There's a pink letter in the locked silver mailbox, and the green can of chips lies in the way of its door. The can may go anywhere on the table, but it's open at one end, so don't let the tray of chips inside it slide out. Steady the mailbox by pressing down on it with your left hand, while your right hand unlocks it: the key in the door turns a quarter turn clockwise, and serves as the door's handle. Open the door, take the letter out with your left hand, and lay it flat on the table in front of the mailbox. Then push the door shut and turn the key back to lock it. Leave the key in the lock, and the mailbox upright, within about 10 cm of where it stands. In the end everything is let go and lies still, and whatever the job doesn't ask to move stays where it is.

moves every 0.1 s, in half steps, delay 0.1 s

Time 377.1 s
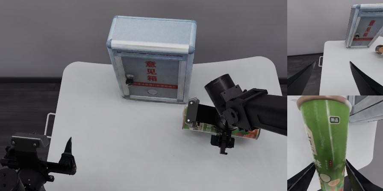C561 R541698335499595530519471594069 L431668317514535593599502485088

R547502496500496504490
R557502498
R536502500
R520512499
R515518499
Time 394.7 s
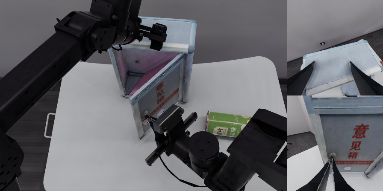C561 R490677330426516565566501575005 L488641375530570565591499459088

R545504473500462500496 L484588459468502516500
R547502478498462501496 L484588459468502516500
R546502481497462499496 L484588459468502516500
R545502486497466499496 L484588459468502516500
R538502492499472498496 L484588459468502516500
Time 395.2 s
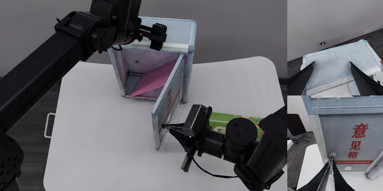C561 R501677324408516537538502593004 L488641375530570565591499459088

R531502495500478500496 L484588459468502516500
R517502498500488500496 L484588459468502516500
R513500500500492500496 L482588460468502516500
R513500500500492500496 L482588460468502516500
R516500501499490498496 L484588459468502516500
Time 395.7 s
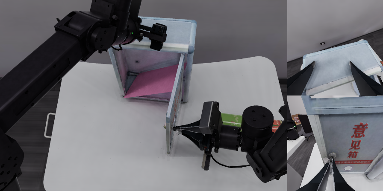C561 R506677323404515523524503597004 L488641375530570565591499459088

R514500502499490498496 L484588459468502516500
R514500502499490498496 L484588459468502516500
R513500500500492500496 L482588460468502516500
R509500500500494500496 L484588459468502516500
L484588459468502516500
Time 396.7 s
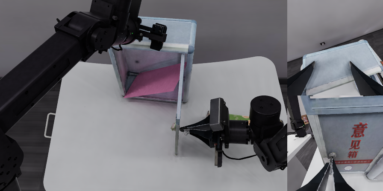C561 R510677323402515514515503599004 L488641375530570565591499459088

L484588459468502516500
L484588459468502516500
L484588459468502516500
R500498504 L487570466473502514500
R500498504 L492552471479502511500
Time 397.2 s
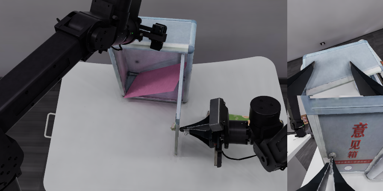C561 R510677323402515514515503599004 L488641375530570565591499459088

R500498504 L496524475487502505500
R500498504 L501496479494500501500
R500498504 L502488481495500498500
R502498504 L494472465494494488500
R502498504 L484452450493488477500
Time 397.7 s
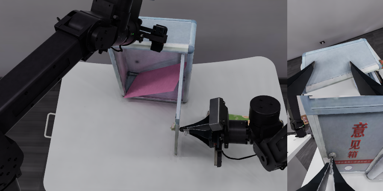C561 R509677323402515514515504599004 L487641372530572563592497460088

L486452455495488476500
L477472451495486473491
L466494441492484471491
L473492455494486474494
L473482460497484472493
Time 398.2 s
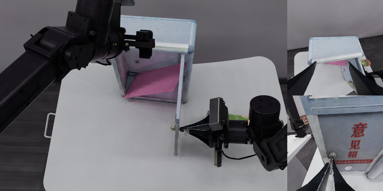C561 R509677323402515514515504599004 L481634360536568564593477472080

L468488449495484469493
L476490456496488475500
L478488462496486471494
L474498453494482467494
L477504449492480462492
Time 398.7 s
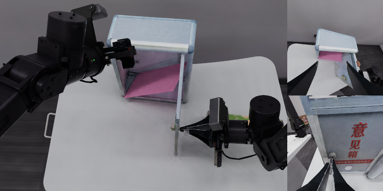C561 R509677323402515514515504599004 L474633349541562566589457485069

L482506460494478461495
L493518472493478459494
L498522479493478459500
L504526487493478459495
L509526491494478458500
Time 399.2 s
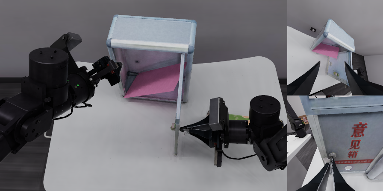C561 R510677323402515514515504599004 L471638342546554571573432504060

L513530495495478460500
L516532501495478460500
L516532505495476460495
L519534506495476460495
L517536507495476460495
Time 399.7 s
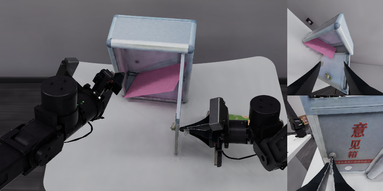C561 R510677323402515514515504599004 L475648341548544576548414519054

L517534507494476458500
L517534507494476458500
L517532507495476460500
L515534508495476460500
L514532506495476460500
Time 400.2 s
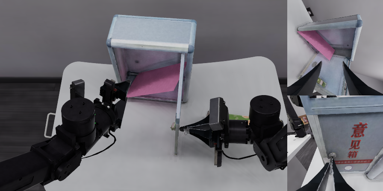C561 R510677323402515514515504599004 L479658342545535582517406531052

L516534505494476458495
L516534505494476458495
L514534506494476458495
L513534504495474460500
L513536504495474460500
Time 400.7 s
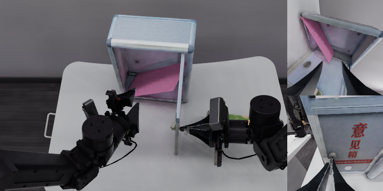C561 R510677323402515514515504599004 L483668342538528588483408536046

L513536504495476460500
L507520505497484472500
L506514504499486476495
L508518503497486477495
L509524500496488479500
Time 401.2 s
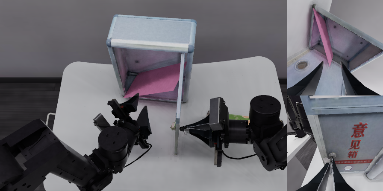C561 R510677323402515514515504599004 L485676343531524592459416535042

L505516502497490481500
L504514503499492485500
L504514503498492487500
L504514500499492489500
L504514500499492489500
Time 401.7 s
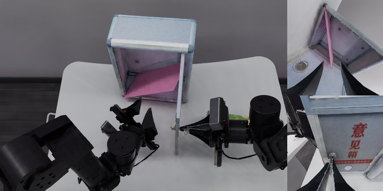C561 R510677323402515514515504599004 L487679344528522594447422534041

L502514499499494489500
L500508500499496494500
hold
hold
hold
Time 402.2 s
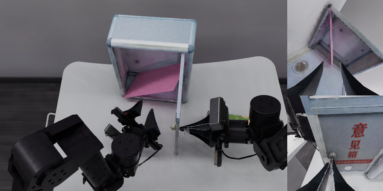C561 R510677323402515514515504599004 L487681344526521594443425532041

hold
L505506513497500499500
L512512528496502500500
L520518544494502501494
L521522550493504504494
L518522549495504503500
L515520544
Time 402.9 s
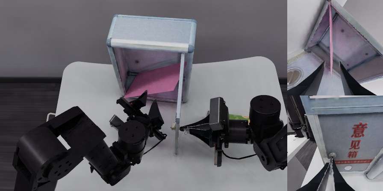C561 R510677323402515514515504599004 L491683354526523594442426534036

L514518537
L513514534
L508510521499502503464
L504506507499502503464
L502502499499502503478
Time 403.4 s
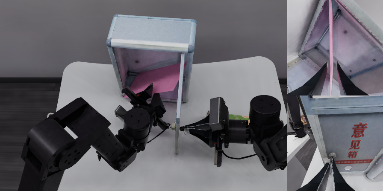C561 R510677323402515514515504599004 L493686360526523594442426534002

L500502500
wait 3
L497488499495504491499
L495474498490508480499
L495460498488510468499
L493452499486510460499
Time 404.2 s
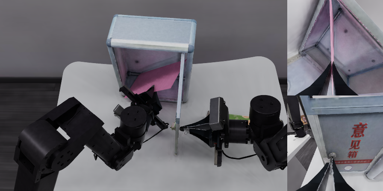C561 R510677323402515514515504599004 L492682360531525592437433540002

L492456497487508462499
L495460498487508466499
L499478498492506479499
L502490499497504490499
L503498496
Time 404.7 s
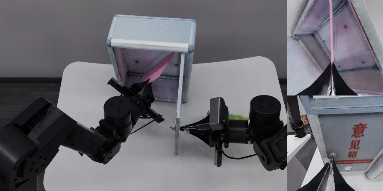C561 R510677323402515514515504599004 L490676360540524588427450547002

L502496499
L502496499
L502494499
L502494499
L503494501
L503494501
L503494501
L503494501
L503494501
L503494501
L503494501
L501494502
L500496500
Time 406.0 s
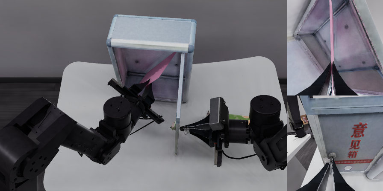C561 R510677323402515514515504599004 L490675360541524588427450547002

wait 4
L492498484499498503499
L484498468
L476500447499500507499
L467500438500498509499
L473498451500498509499
L473496451501498511499
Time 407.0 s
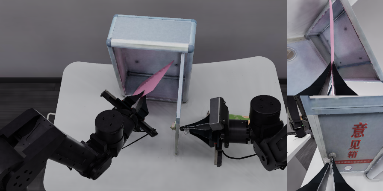C561 R510677323402515514515504599004 L485675348540527588429449548002

L468498442501498511499
L471502447501498511499
L472508458501496520499
L470512463500496531499
L470524472498496541499
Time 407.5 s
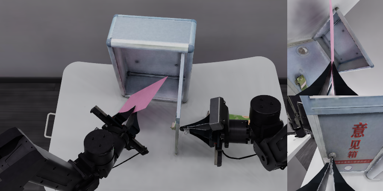C561 R510677323402515514515504599004 L479674337537530588435441547002

L472532485499498547499
L476534492498498550499
L479532493498498550499
L482534496498498548499
L482536496498500548499
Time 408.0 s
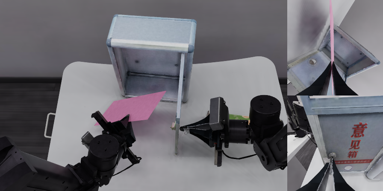C561 R510677323402515514515504599004 L475680335525541588457423547002

L484542495498502550499
L486544494497502551499
L491548491496504549499
L493548490495506547499
L492536493495504534499
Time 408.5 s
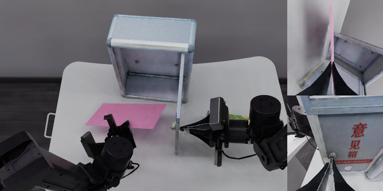C561 R510677323402515514515504599004 L474689333513549586486415550002

L493530495497502530499
L495530494497502529499
L494530492497502529499
L490526494497502526499
L488518495498500519499
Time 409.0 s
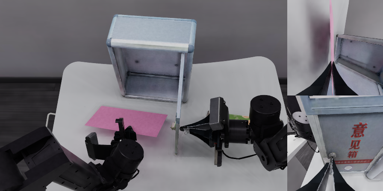C561 R510677323402515514515504599004 L475694332508552585502415552002

L491516496498500519499
L493518495498500519499
L493522495497502521499
L490522494498502523499
L489514496500500518499
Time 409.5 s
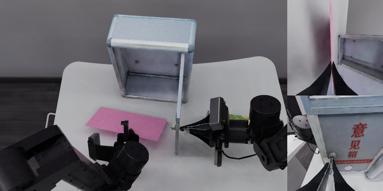C561 R510677323402515514515504599004 L475697332505554584510416553002

L489508496499498512499
L490506498500498509499
L490506498500498509540
L490504498499498507540
L490504498499498507540
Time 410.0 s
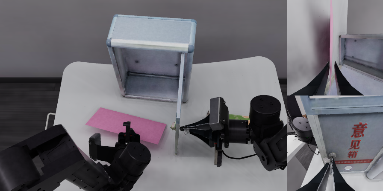C561 R510677323402515514515504599004 L475698332504554584512416553031

L490504498499498507540
L490504498501498506540
L492504497501498506528
L492504497501498506512
L490504498499498507500
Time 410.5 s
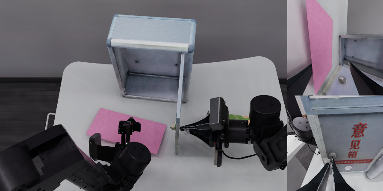C561 R510677323402515514515504599004 L475698331504554584513416553087

L490504498499498507500
L490504498499498507500
L490504498501498506500
L490504498501498506500
L490504498501498506500
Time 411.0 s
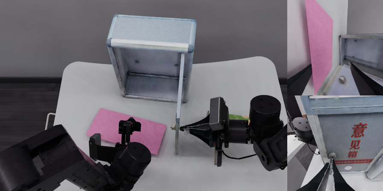C561 R510677323402515514515504599004 L475698331504554584513416553087

L490504498499498507500
L490504498499498507500
L490506498499498507500
L490504498499498507500
L490504498501498506500
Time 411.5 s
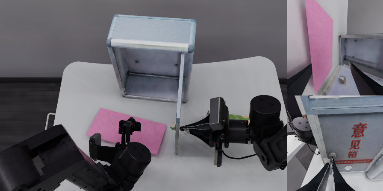C561 R510677323402515514515504599004 L475698331503554584513416553087

L490504498501498506500
L490504498501498506500
L490504498499498507500
L489504496499498507500
L489506496499498507500
L490504498499498507500
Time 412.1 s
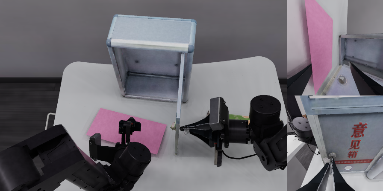C561 R510677323402515514515504599004 L475698331504554584513416553087

L490504498499498507500
L490504498499498507500
L490502498501498506500
L490502498501498506500
L493502499
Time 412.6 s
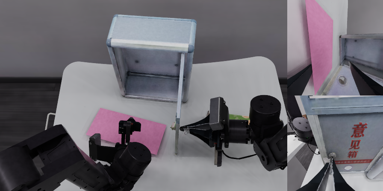C561 R510677323402515514515504599004 L475698331503554584513417553087

L493502499
L493502499
L493502499
L493502499
L493502499
L495502498
L496504497
L497504499
